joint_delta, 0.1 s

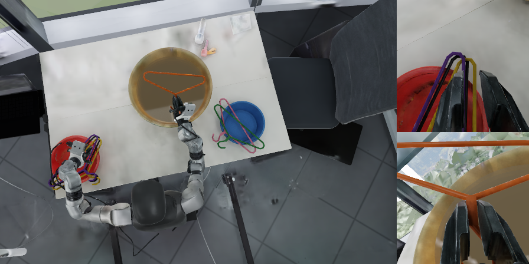R joints -52 -17 -15 -9 66 47 -38, 445 -153 252, 99 8 -10, 1 -82 -57, 10. L joints -28 74 16 -9 -30 71 -55, 318 271 181, 63 -33 -70, -50 -86 -5, 16. Camera 25 -171 1478, 20 -4 -98, -20 -98 0

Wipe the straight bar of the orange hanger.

R486355674472349552603490 L500500500500500500500501
